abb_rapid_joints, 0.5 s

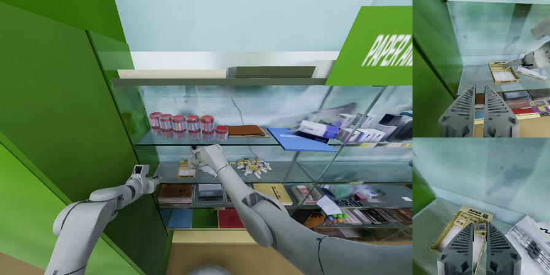R joints -20 14 -27 -75 14 -64 -16, 699 125 49, 64 27 -72, 40 -92 1, 38. L joints 71 11 -16 -144 -9 70 -15, 527 300 98, 80 -8 -59, -10 -99 0, 25. Base. Camera 59 25 638, 87 0 -50, -1 -100 0
T_ROB_R: MoveAbsJ [-19.5,14.2,-26.7,-75.1,13.9,-63.9,-15.8], vmax, fine, tool0;
T_ROB_R: g_MoveTo 38.1;
T_ROB_L: MoveAbsJ [71.5,11.3,-16.4,-144.0,-8.5,69.7,-15.5], vmax, fine, tool0;
T_ROB_L: g_MoveTo 24.6;
Set_base [0.0,0.0,0.0];

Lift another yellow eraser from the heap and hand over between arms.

T_ROB_R: MoveAbsJ [-19.5,14.3,-26.7,-75.0,14.3,-63.6,-15.8], vmax, fine, tool0;
T_ROB_R: g_MoveTo 44.7;
